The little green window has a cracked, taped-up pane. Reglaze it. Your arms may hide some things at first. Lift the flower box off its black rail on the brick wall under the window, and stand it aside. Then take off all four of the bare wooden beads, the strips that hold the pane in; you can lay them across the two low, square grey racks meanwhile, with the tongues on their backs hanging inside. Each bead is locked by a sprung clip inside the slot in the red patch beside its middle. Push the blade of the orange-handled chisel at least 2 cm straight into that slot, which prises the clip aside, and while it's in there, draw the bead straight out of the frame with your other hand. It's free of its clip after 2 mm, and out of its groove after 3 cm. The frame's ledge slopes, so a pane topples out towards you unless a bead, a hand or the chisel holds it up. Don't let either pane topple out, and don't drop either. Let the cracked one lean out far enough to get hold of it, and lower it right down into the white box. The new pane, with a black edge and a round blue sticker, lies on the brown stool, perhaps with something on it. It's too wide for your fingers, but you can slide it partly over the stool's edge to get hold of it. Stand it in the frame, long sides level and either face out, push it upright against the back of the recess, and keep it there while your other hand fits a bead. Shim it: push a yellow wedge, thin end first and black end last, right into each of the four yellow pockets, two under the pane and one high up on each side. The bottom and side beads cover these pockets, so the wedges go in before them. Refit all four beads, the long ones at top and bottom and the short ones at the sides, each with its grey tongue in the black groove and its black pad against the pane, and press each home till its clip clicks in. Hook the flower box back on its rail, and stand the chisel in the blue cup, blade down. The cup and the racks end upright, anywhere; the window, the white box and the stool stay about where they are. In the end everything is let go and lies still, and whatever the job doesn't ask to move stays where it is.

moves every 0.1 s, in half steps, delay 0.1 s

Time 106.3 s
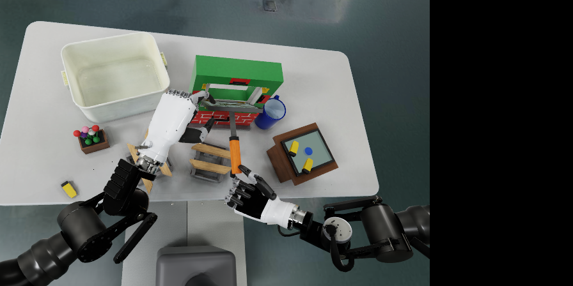C568 R543640285462482591466594504018e635588257 L525624312592524530491437577031e441623224

L506496506509500514500
L502494502
hold
hold
L498514510
L497524518
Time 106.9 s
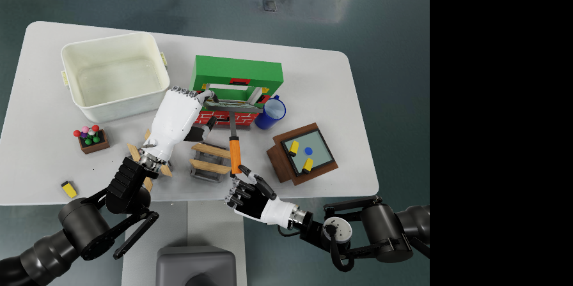C568 R543640285462482591466594504018e635588257 L526624313590530532497432573031e442624225

L499522516500498502500
L501516512e520524493
L502514510e523526489
L504524506
L502512504
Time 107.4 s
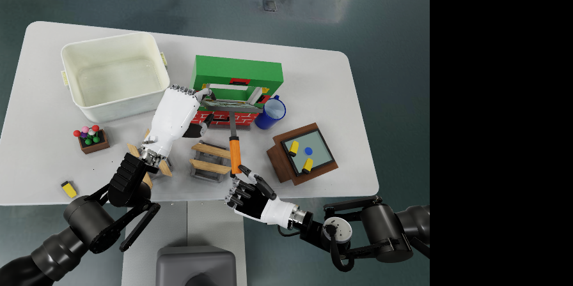C568 R543640285462482591466594504018e635588257 L526629316589531533497432573031e446628225

L500506506
L500508506
L500508506e516518491
L502508506e518520491
L504516502
